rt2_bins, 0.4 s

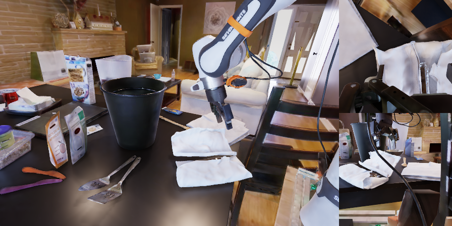R 360 -171 143, -37 -10 -92, -69 70 20, 89. Camera 161 495 481, 53 -74 -41, -80 -60 3

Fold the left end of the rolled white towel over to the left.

0 121 163 124 146 143 129 0
